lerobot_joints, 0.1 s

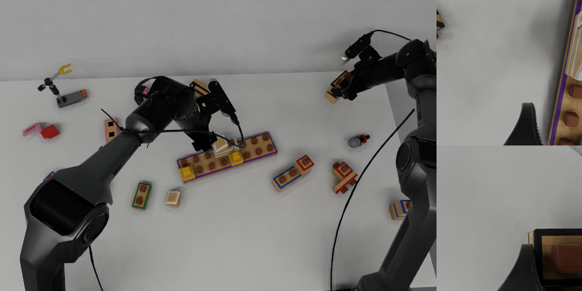R joints -17 130 -112 28 62 -67, 525 -358 93, 36 32 -88, 65 -76 -1, 63. L joints -32 120 -104 -4 62 34, 392 12 115, 17 -21 -96, -91 -40 -8, 60. Camera 5 1 853, 43 -3 -90, -6 -100 1
{"right_j1.pos": -17.0, "right_j2.pos": 130.0, "right_j3.pos": -111.7, "right_j4.pos": 27.5, "right_j5.pos": 62.2, "right_j6.pos": -67.1, "right_grip.pos": 63, "left_j1.pos": -31.9, "left_j2.pos": 120.0, "left_j3.pos": -103.9, "left_j4.pos": -4.4, "left_j5.pos": 62.2, "left_j6.pos": 34.2, "left_grip.pos": 60}

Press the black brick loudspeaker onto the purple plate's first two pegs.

{"right_j1.pos": -13.2, "right_j2.pos": 121.2, "right_j3.pos": -104.2, "right_j4.pos": 24.5, "right_j5.pos": 59.5, "right_j6.pos": -59.2, "right_grip.pos": 52, "left_j1.pos": -30.2, "left_j2.pos": 115.9, "left_j3.pos": -97.4, "left_j4.pos": 1.6, "left_j5.pos": 53.7, "left_j6.pos": 26.8, "left_grip.pos": 63}
